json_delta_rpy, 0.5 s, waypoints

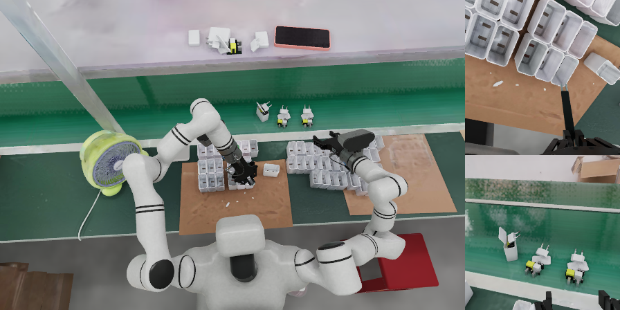R 434 -322 153, 79 22 -57, 26 -97 -2, 62. L 275 -42 159, -27 -38 -88, 48 -85 22, 11. Camera -28 27 1038, 42 -1 -91, -5 -100 -1

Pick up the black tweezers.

{"left": {"position": {"x": 59.7, "y": -47.1, "z": 8.0}, "rotation": {"roll": -13.1, "pitch": 15.2, "yaw": 22.6}, "grip": 0.00}}
